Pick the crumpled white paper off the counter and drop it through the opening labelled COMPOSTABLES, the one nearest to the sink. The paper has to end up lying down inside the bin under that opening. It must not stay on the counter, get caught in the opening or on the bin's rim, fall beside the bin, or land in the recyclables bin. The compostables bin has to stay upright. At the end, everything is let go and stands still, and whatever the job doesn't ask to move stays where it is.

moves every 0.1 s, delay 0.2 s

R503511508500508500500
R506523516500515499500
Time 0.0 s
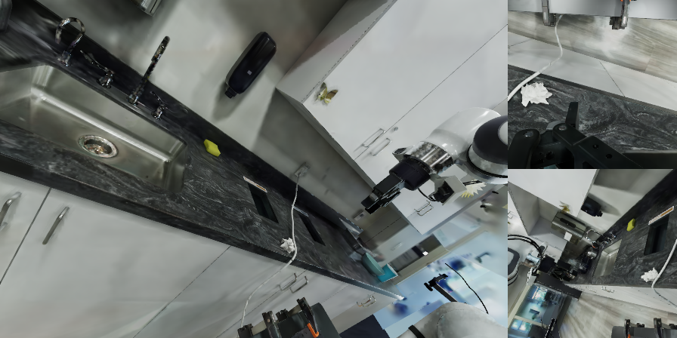C516 R606506360496600492420492441087e677442267

R508533524501522499500
R511539529501526498500
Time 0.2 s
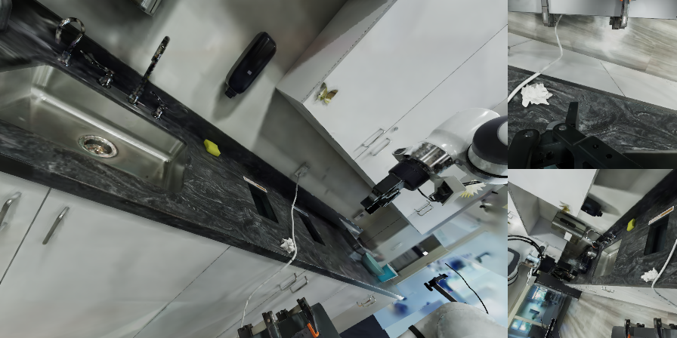C516 R606507361496600492417493444087e677442267

R512541531501528498500
R513541531501528498500
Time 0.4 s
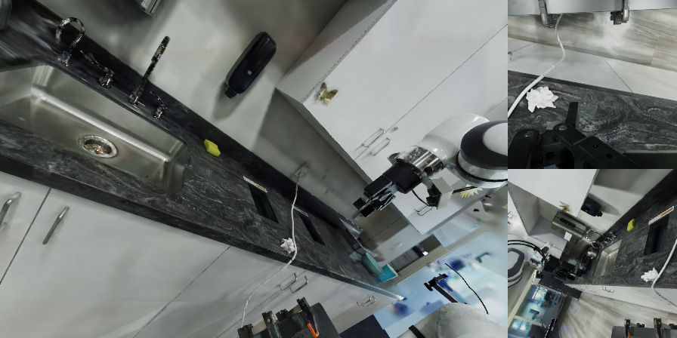C516 R607511364496600493413493452087e675441268

R512540530501528497500
R512540529501528497500
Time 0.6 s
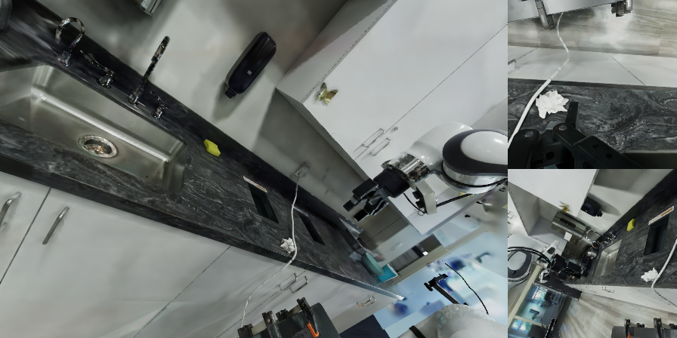C516 R609519369495600494406493467087e672439269

R511539529501528497500
R511540529501528497500
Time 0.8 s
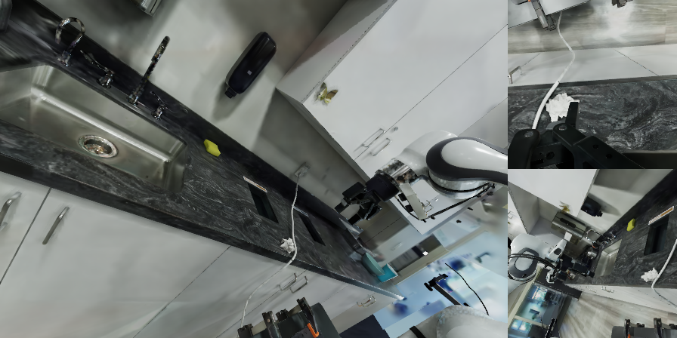C516 R610525373495600494402494480087e668437272

R511540529501528497500
R511540528501528497500
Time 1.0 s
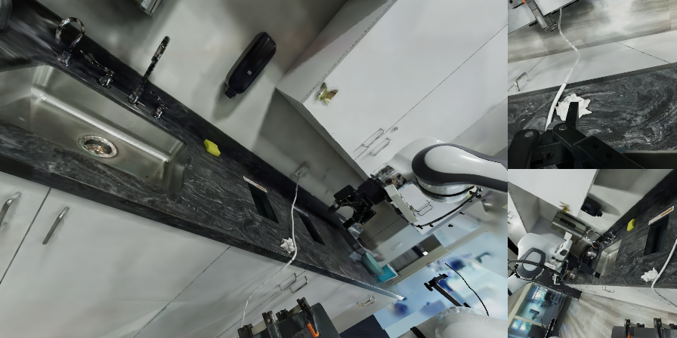C516 R612531377496600495400495493087e665435275

R510541528501528497500
R510541528501528497500
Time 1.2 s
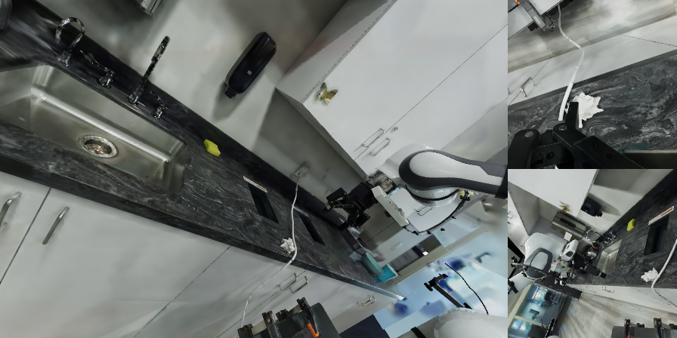C516 R613537381496600496400496506087e662433278

R510541527501528498500
R510541527500528498500
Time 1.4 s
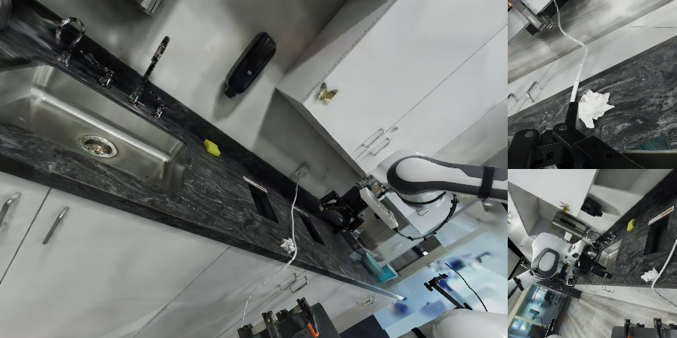C516 R614542385497600497402497520087e658432283

R510542527500528498500
R510542527500528498500
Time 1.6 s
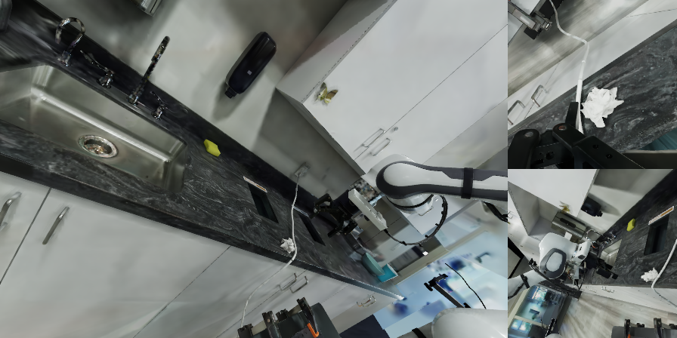C516 R615547388497600498405498530087e656431287

R507530520500520498500
R506528520500518498500
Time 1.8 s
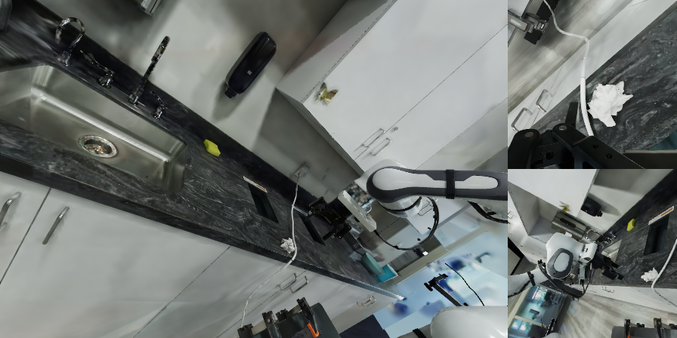C516 R617554392497600499411498545087e653430295

R505523520500517498500
R505522520501517498500
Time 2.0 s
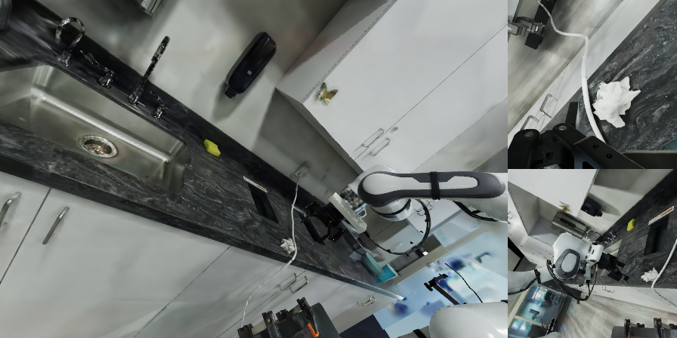C516 R618559394498600498415499553087e651429300

R505516517501513498500
R505515515501511498500
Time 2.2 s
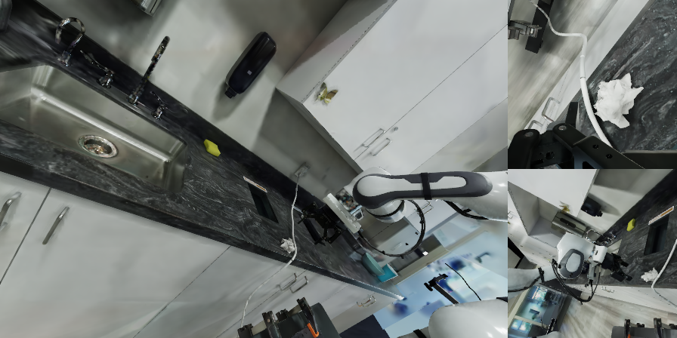C516 R618563396498600499420499560087e649429304

R505512514501510498500
R505511514501509497500
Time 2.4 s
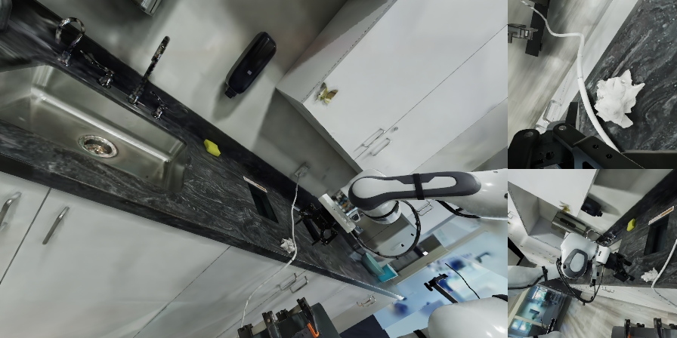C516 R619565397498600499423499563087e648429306

R505510513501508497500
R505510512500507498500
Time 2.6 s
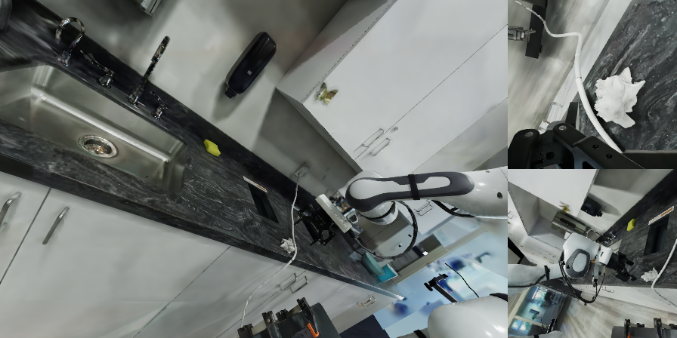C516 R619567398498600499426499567087e648430309

R505509511500507498500
R505509511501507498500
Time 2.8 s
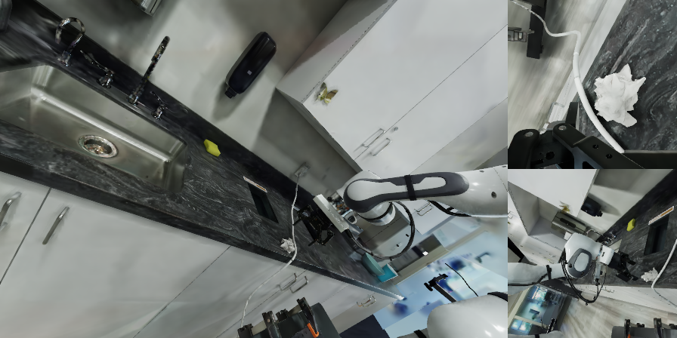C516 R619568399499600499428499570087e647430311

R505508511501507498500
R504506510501505498500
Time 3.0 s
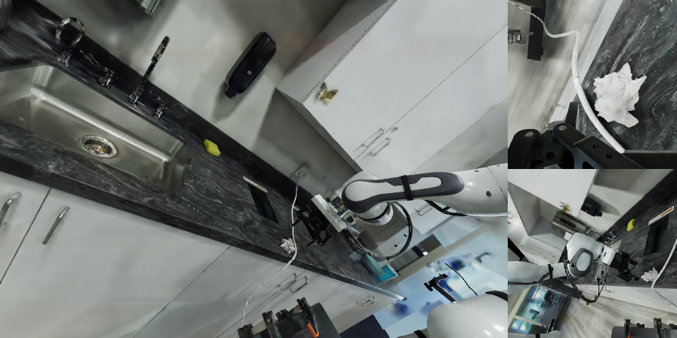C516 R620569400499600499430500572087e647430313

R503503508501503498500
R503501507
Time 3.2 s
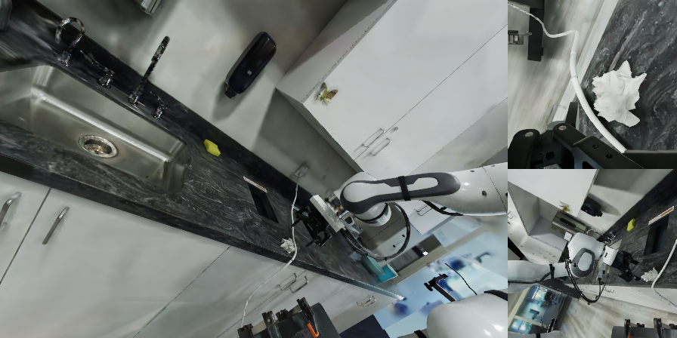C516 R620571401499600499432500574087e646430314

R503499506
R503499506
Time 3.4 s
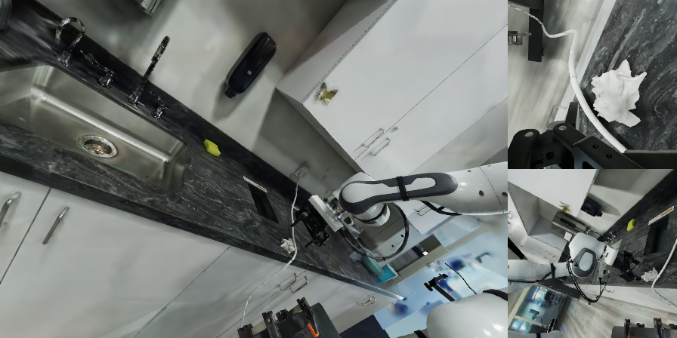C516 R620571401499600499433500574087e646430315

R503499505
R503499504
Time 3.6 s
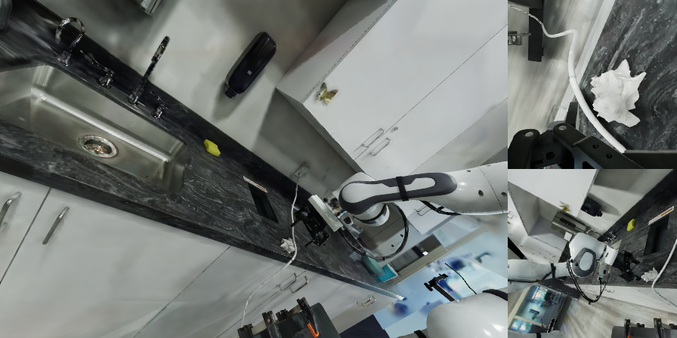C516 R620571402499600499433500575087e646430315

R502500503
hold
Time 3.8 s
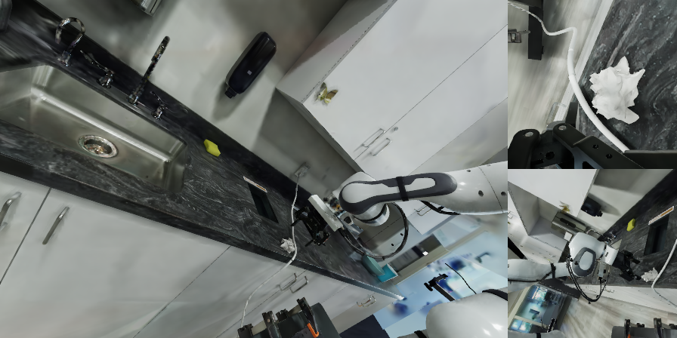C516 R620571402500600500434500575087e646430315

hold
hold
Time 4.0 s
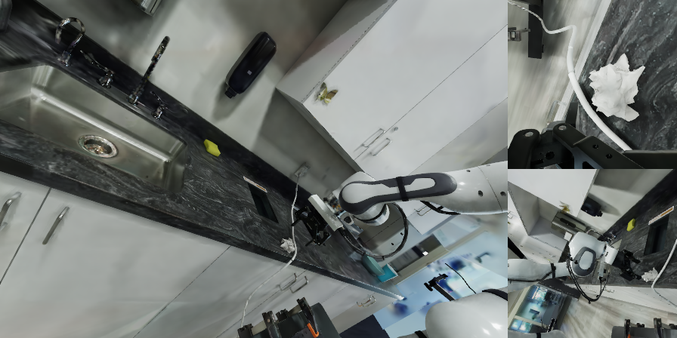C516 R621571403501600500434500575087e646431316

hold
hold
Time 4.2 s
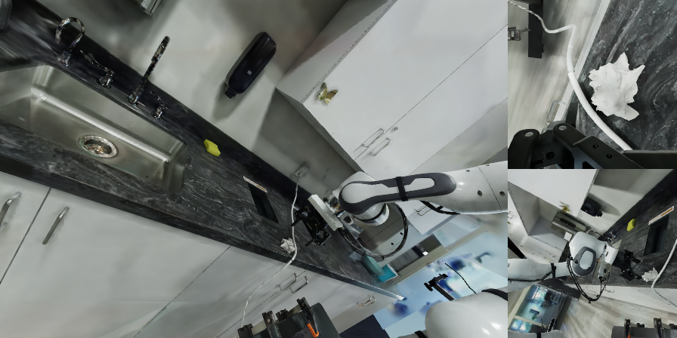C516 R621571403501600500434500575087e646431316

hold
R501510499
R502519499
R503527499
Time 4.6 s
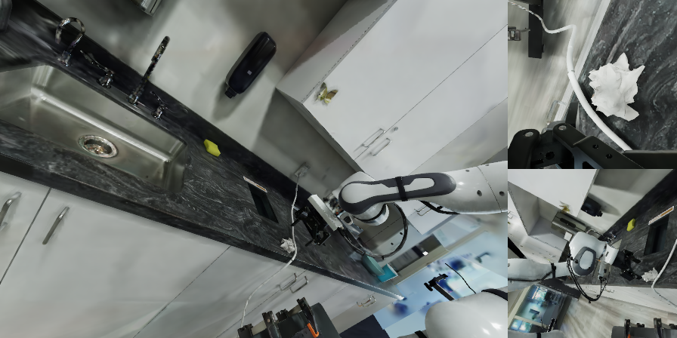C516 R621571403501600500434500575087e646431316

R503529498
R503527497
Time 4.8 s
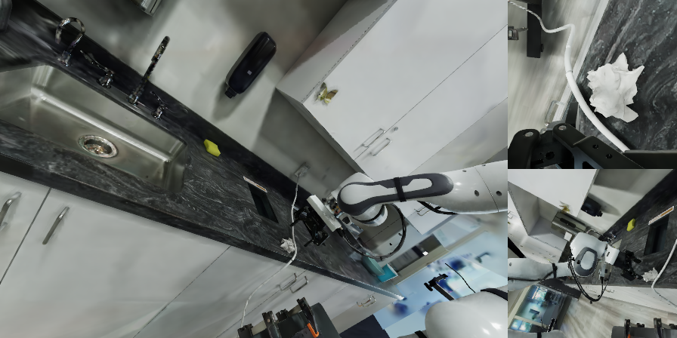C516 R621574403501600501434500575087e645431319

R503518497
R503514498
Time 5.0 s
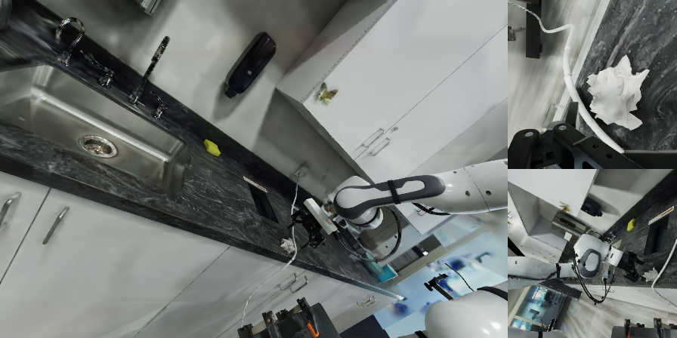C516 R621579403501600500434500575087e645432322

R503510498
R503510498
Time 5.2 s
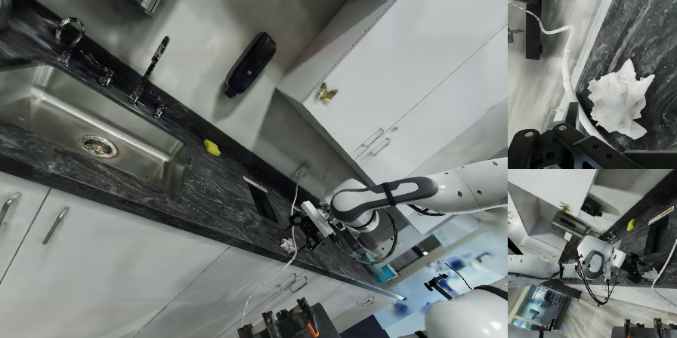C516 R621581403500600500434500575087e644433325

R504510498
R504509498
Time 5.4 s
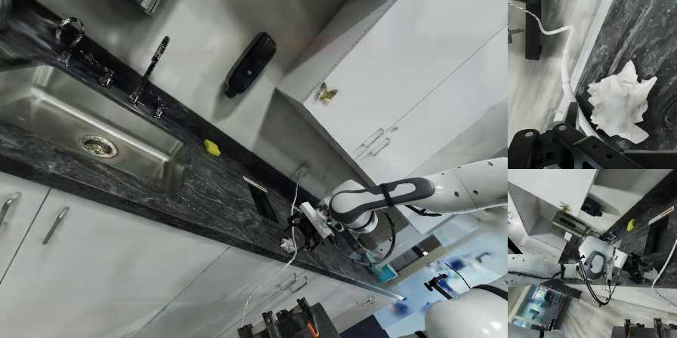C516 R621582403500600500434500575087e644433326

R504509498
R504509498
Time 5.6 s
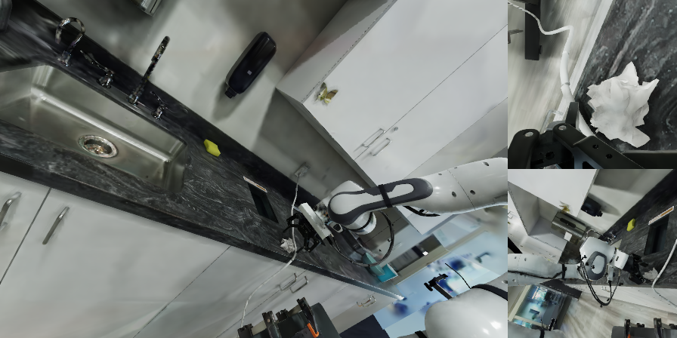C516 R621584403500600500434500575087e644434327

R504506498
R504504499
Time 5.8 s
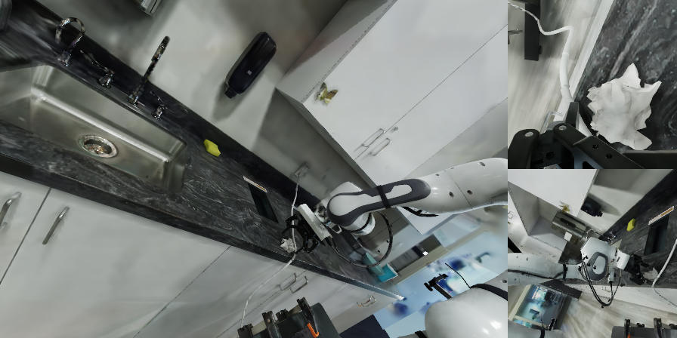C516 R620585403500600500434500575087e644434328

R504502499
R505500499
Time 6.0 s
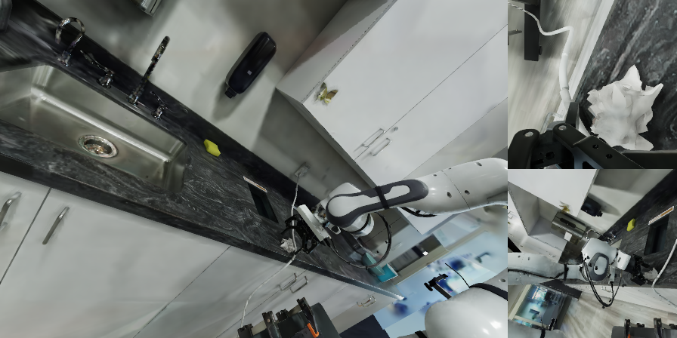C516 R620586403500600500434500575087e644434329

R505500499
R505500499
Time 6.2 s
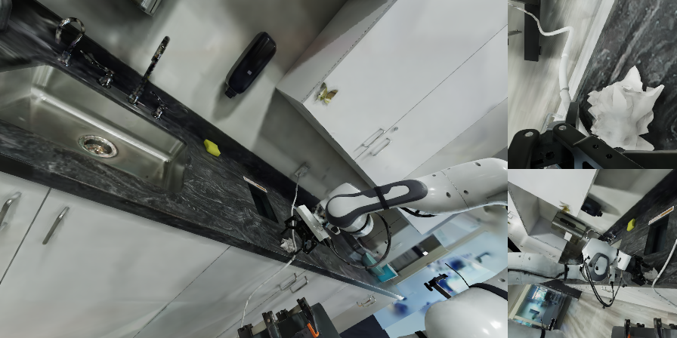C516 R620586403500600500434500575087e643434329

R504500499500500500460
R503500499500500500460
R501500498500500500460
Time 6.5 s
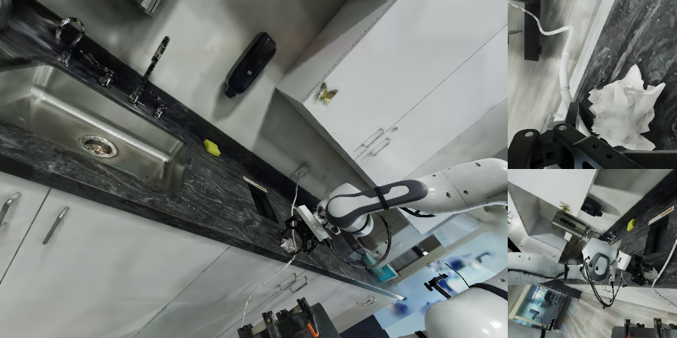C516 R621586403500600500434500575084e644434330

R500500498500499500460
R500500498500499500460
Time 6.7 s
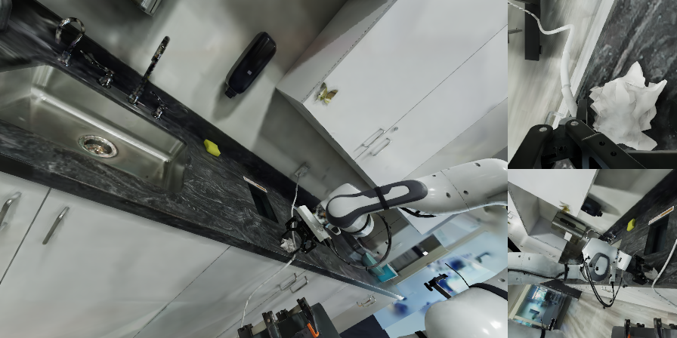C516 R622586403500600500434500575069e644434330

R499500498500499500460
R500500497499499500460
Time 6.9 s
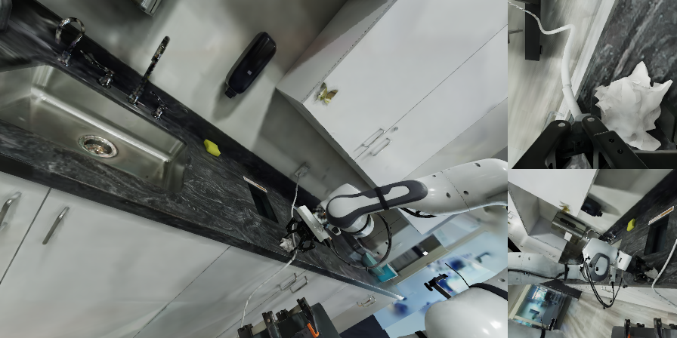C516 R622586403500600500434500575051e644434330

R500500497499499500460
R500500498499499500460
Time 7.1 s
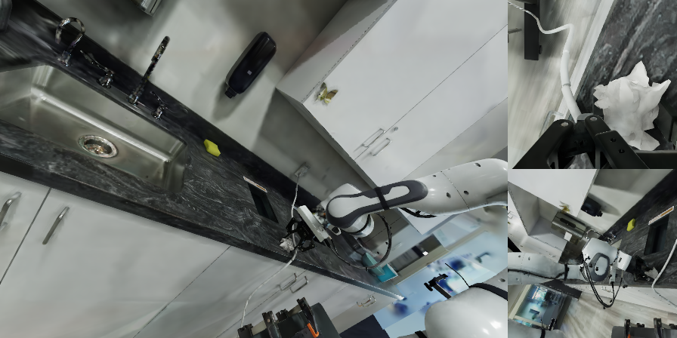C516 R622586403500600500434500575050e644434329

R500500498
R500500498
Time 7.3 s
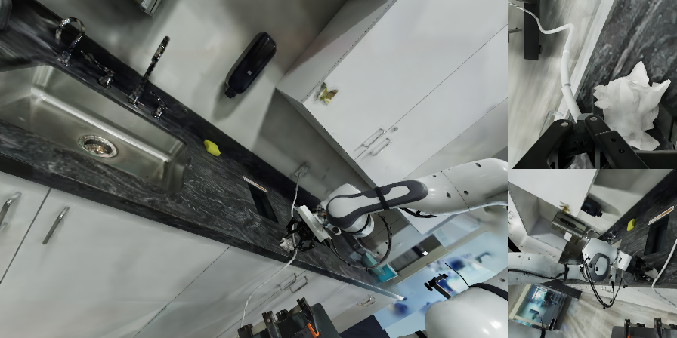C516 R622586403500600500434500575050e644434329

R500500498
R500500498
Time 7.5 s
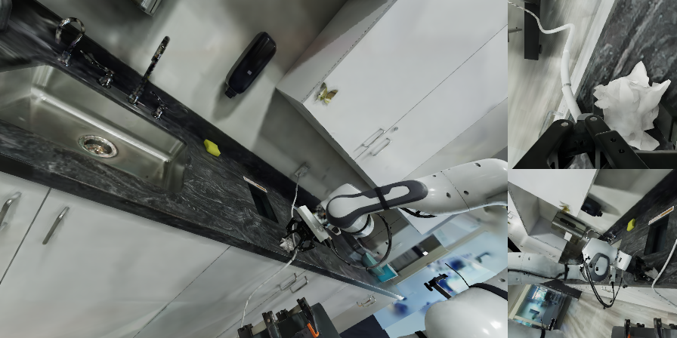C516 R622586403500600500434500575050e644434329

R500500498
R500500498
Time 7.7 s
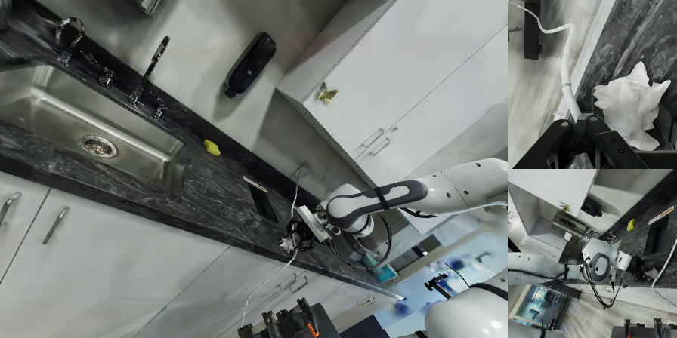C516 R622586403500600500433500575050e644434329

R500500498
R500500498
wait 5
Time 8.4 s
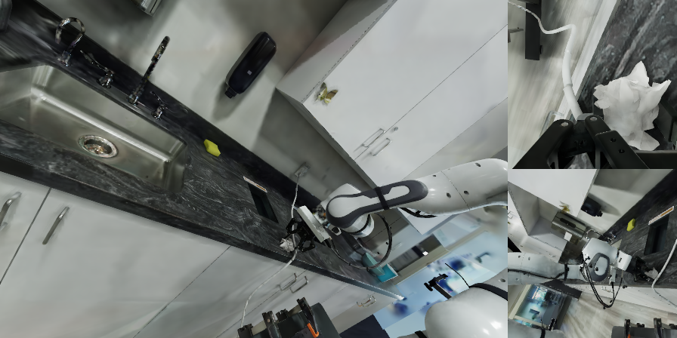C516 R622586403500600500434501575050e644434329

hold
R493483513
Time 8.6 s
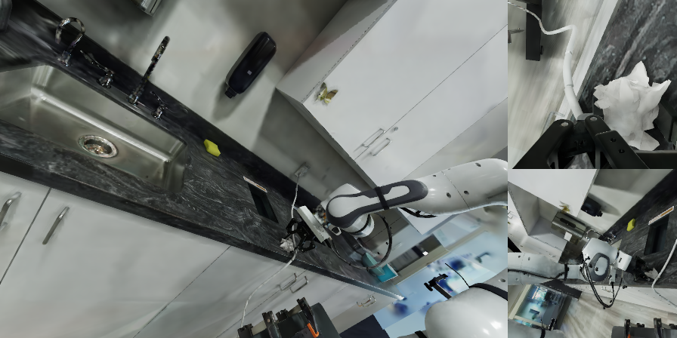C516 R622586403500600499434501575050e644434329

R486467526
R480464540
R476465550
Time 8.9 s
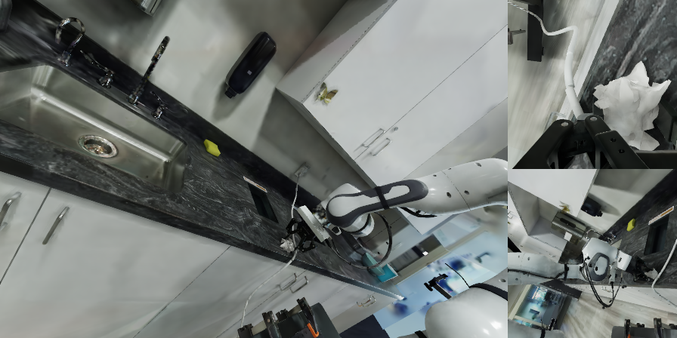C516 R621584403501600498434502575050e644434329

R475473553
R481485541
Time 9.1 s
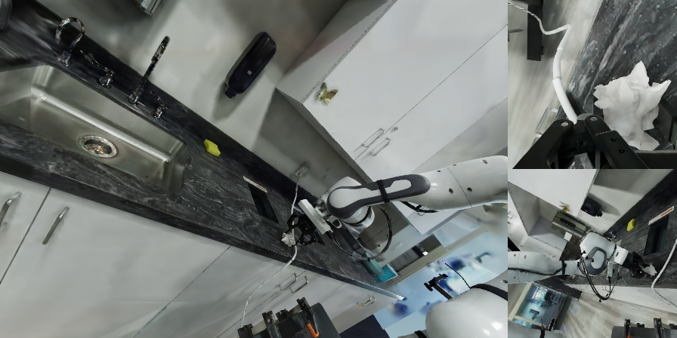C516 R619580407501600498433502575050e643434328

R480495543
R479501546
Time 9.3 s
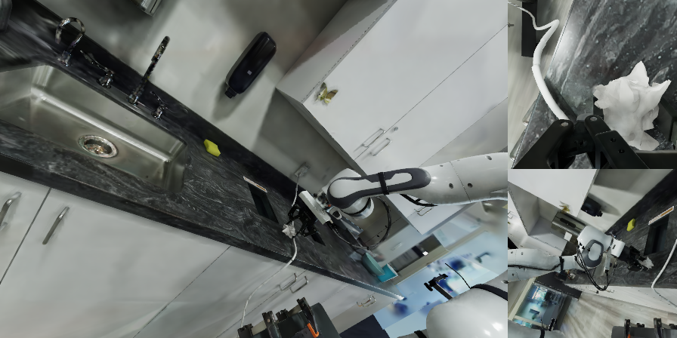C516 R616575413501600499433501574050e643434328

R476503553
R480503545
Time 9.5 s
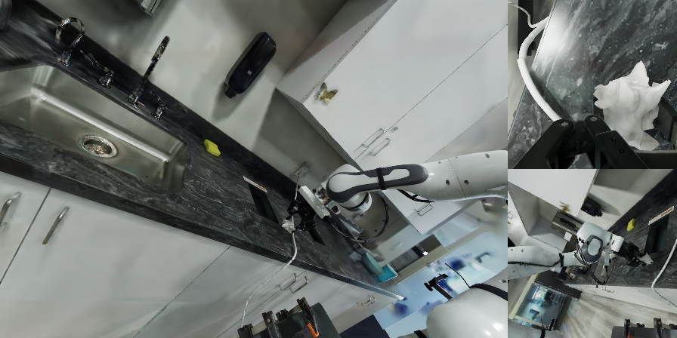C516 R614574417501600499432501574050e642435330

R479506547
R478507549
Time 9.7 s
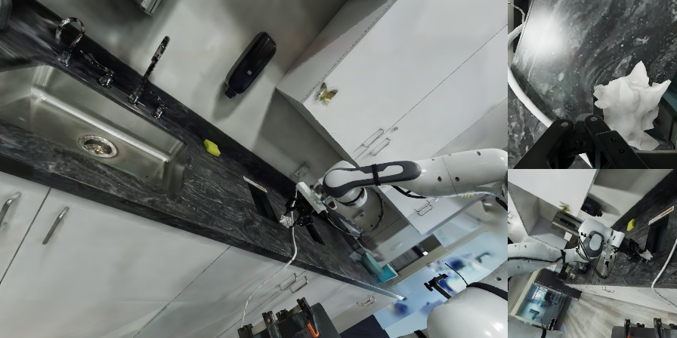C516 R611573422500600499432501573050e641436334

R475508554501503500490
R480507545501503500490
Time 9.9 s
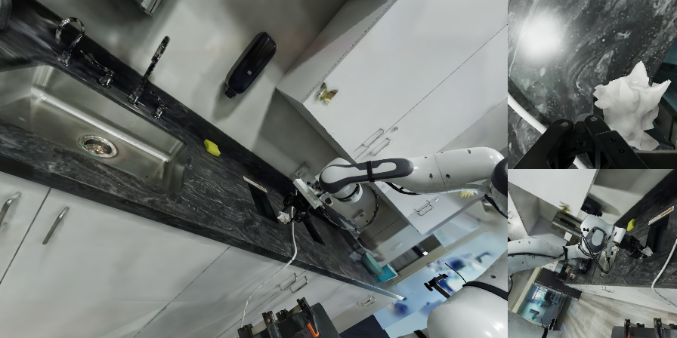C516 R608574428500600498432501573050e640439338

R480510547501503499490
R480512549501503499490
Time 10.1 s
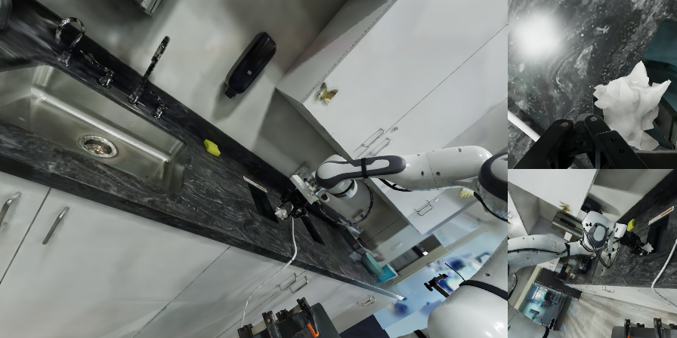C516 R606574432500600498432501573050e639441341

R479513552502502499490
R482512546
